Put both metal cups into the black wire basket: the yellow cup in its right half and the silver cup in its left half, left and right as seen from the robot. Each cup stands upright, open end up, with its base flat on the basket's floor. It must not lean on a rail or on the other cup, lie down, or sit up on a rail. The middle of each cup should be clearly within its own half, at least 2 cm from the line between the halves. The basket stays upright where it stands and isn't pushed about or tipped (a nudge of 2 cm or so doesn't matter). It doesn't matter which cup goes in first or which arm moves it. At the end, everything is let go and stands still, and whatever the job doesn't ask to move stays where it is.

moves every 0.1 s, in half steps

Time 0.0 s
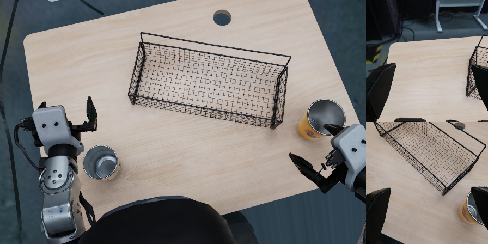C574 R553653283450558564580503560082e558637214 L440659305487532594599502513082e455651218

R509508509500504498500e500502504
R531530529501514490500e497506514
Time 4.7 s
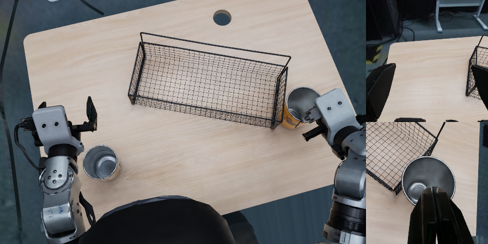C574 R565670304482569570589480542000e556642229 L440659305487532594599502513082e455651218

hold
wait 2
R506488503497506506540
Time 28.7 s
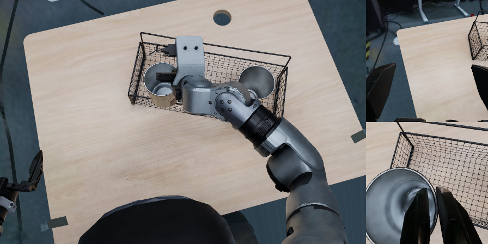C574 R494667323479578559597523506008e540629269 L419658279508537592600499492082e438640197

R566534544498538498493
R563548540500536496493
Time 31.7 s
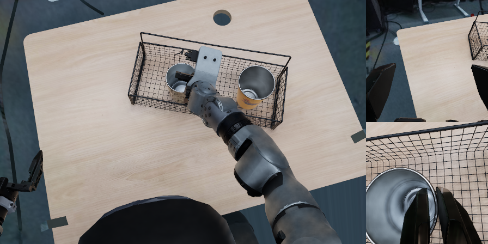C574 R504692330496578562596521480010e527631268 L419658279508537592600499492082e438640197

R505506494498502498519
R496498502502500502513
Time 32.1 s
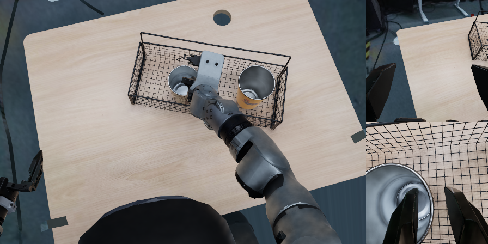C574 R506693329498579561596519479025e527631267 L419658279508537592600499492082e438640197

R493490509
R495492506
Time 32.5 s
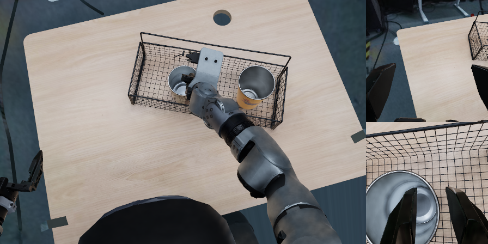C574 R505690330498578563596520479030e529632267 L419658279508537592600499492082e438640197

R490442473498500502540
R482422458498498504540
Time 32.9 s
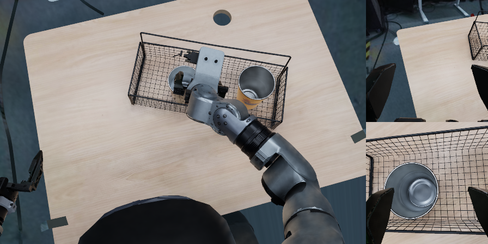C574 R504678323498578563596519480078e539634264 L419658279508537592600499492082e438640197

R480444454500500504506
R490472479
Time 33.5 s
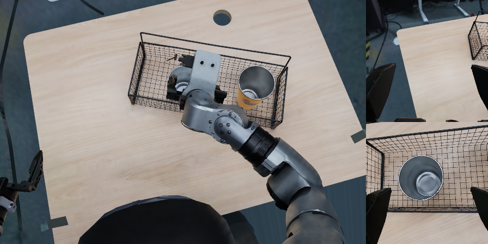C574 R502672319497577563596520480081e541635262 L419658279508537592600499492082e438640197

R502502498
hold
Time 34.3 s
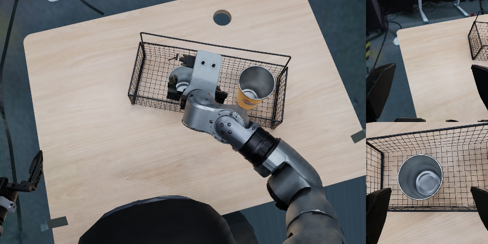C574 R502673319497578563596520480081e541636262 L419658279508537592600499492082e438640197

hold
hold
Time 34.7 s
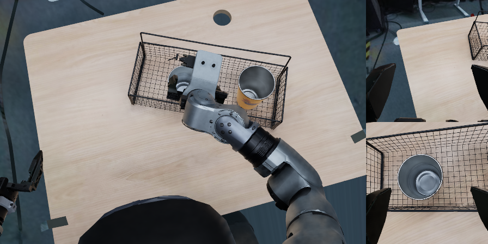C574 R502673319497578563596520480081e541636262 L419658279508537592600499492082e438640197

hold
hold
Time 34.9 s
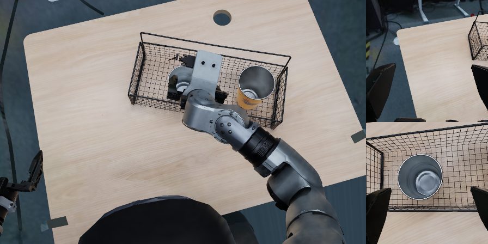C574 R502673319497578563596520480081e541636262 L419658279508537592600499492082e438640197

done
